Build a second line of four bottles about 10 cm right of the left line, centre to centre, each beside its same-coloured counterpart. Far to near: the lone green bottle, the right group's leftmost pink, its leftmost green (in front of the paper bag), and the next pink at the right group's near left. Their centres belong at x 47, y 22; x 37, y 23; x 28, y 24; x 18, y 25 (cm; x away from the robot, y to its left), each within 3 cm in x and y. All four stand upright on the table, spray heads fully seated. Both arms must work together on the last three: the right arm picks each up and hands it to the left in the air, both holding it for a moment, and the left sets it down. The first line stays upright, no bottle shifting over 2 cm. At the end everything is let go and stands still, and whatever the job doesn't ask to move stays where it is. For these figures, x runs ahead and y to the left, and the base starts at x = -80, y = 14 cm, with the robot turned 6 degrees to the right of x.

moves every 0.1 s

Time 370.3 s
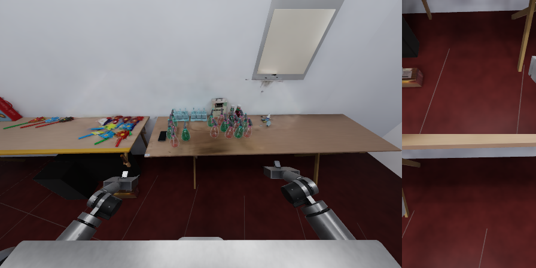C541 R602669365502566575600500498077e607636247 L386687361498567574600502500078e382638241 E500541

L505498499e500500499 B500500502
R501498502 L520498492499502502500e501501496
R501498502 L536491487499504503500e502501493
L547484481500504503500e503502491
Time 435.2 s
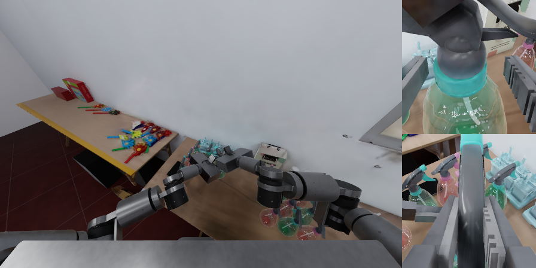C541 R525629352461557572588500548012e615604290 L528639349573537558562501421047e421625269 E500541

L502500502
L502501502
L502501501
L501501501
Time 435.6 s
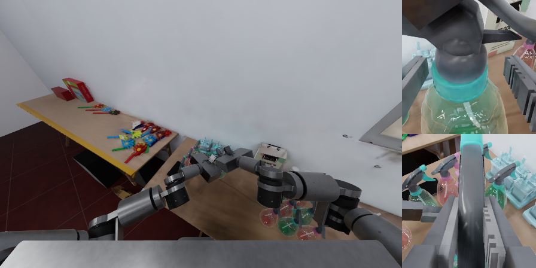C541 R525629352461557572588500548012e615604290 L528640350573537558562501421047e422624270 E500541

L501500501e498498505
L502500502e498497506
L502501502
hold
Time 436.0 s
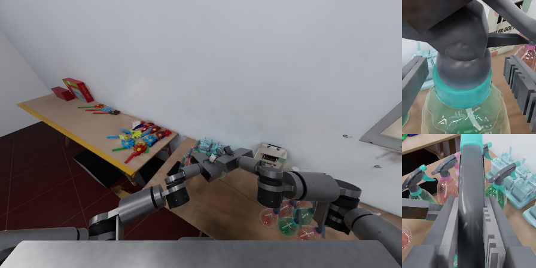C541 R525629352461557572588500548012e615604290 L529640351573537558562501422047e422623271 E500541

hold
hold
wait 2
L500500501500500500460
L500500500500500499460
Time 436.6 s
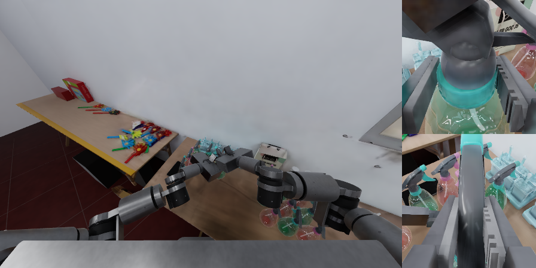C541 R525630352461557572588500548012e615604290 L529640351572537558562501422032e422623271 E500541

L500500500500500500469
L500500501499500500469
L501500500500500500469
hold
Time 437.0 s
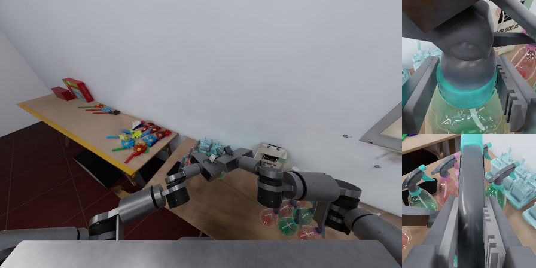C541 R525629352461557572588499548012e615604290 L529640351572537558562501422032e422623271 E500541

hold
hold
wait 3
R500500500499500500529
R500500500500500500529
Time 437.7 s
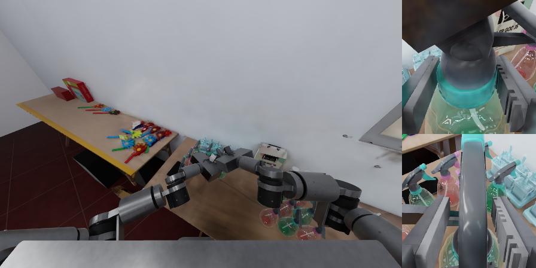C541 R525630352461558572588500548033e615604290 L529640351572537558562501422032e422623271 E500541

R500500500500500500516
hold
hold
hold
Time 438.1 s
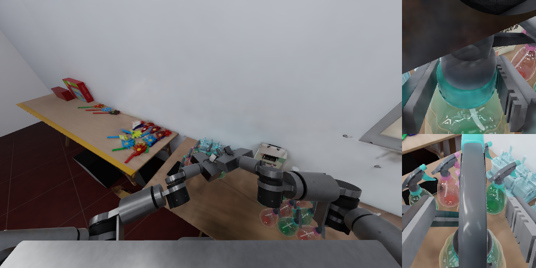C541 R525630352461558572588500548041e616604290 L529640351572537558562501422032e422623271 E500541

R505488491
R510476483
R511473481
R511473480e495507496
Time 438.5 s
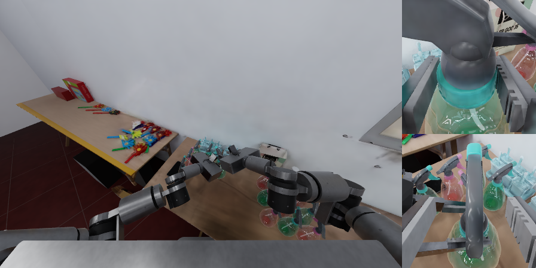C541 R529620345461558572588500548041e617603291 L529640351572537558562501422032e422623271 E500541

R506485490e494510494
R500496497
hold
hold
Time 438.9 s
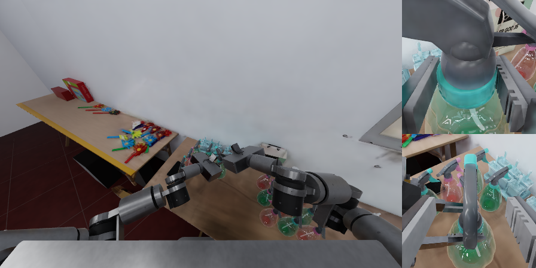C541 R530617344461557572588500548041e615604290 L529640351572537558562501422032e422623271 E500541

B500497494
B500493488
B500488483
B501485481
B501483479
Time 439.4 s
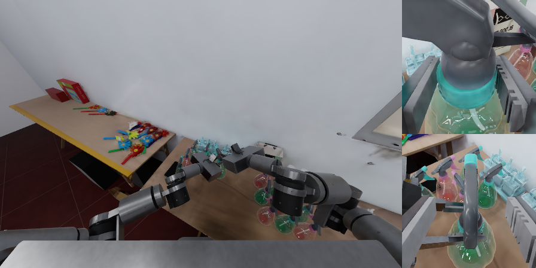C541 R531616350462557572588500547041e616603296 L530639358573537558562501421032e423622279 E500541

B502482479
B502482479
B502482478
B502482478
